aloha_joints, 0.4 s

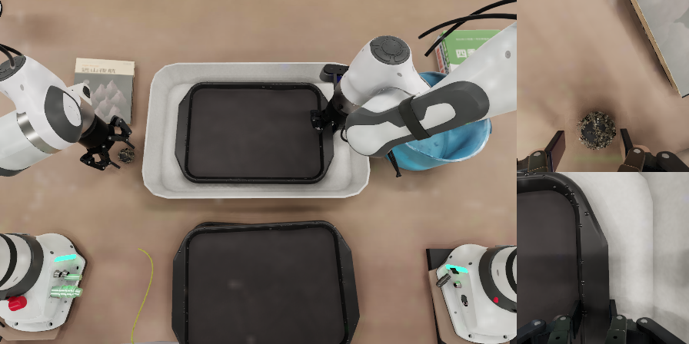R joints 24 21 16 -139 -2 164 41, 373 -177 25, 1 11 -99, 1 -99 -11, 34. L joints -64 7 35 -163 -56 159 -35, 286 377 26, -12 -21 -97, 87 -49 0, 62. Camera 1 3 860, 28 1 -96, 2 -100 0
[-1.123, 0.120, 0.616, -2.837, -0.981, 2.767, -0.607, 0.71, 0.411, 0.371, 0.286, -2.418, -0.037, 2.856, 0.722, 0.39]

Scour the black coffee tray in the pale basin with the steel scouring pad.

[-1.105, -0.099, 0.704, -2.908, -0.452, 2.756, -1.004, 0.71, 0.406, 0.372, 0.291, -2.419, -0.035, 2.846, 0.712, 0.00]
